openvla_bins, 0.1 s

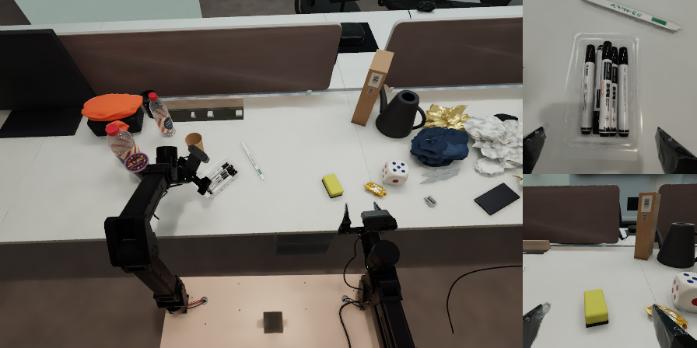R 312 103 886, -7 -84 54, 100 -8 2, 88. L -214 7 1030, 44 1 90, 75 55 -38, 87. Camera 969, -2 -54 -84

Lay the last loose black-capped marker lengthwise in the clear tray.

128 128 128 128 128 128 255 128 128 128 128 128 128 255
